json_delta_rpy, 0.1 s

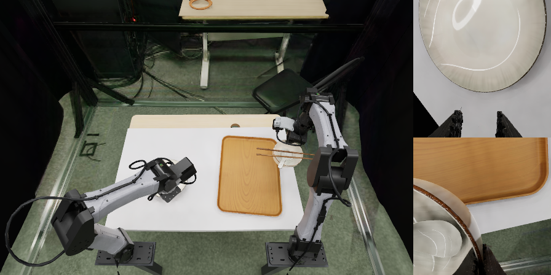R 396 -321 156, 2 18 -98, 96 -27 -3, 5. L 213 177 122, 32 26 -91, -63 -66 -41, 28. Camera -142 -13 979, 56 3 -83, 1 -100 -3

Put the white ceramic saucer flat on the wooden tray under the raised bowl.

{"right": {"position": {"x": 0.4, "y": 0.1, "z": 0.2}, "rotation": {"roll": 0.0, "pitch": 0.2, "yaw": -0.1}, "grip": 0.00}, "left": {"position": {"x": -2.9, "y": -5.4, "z": -4.0}, "rotation": {"roll": 0.6, "pitch": -0.3, "yaw": -1.5}}}
